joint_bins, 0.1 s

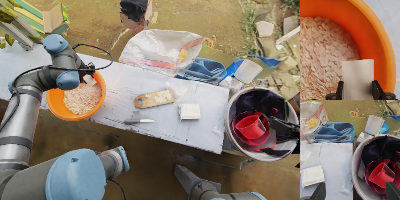R joints -73 -55 -111 -77 83 15, 378 -363 423, 50 1 -87, 1 -100 0, 88. L joints -56 -92 -115 -65 90 -22, 452 454 140, 0 0 -100, 83 -56 0, 44. Camera 220 50 923, 24 6 -97, 24 -97 0

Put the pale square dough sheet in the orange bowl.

128 128 128 128 128 128 255 133 125 122 137 128 124 10
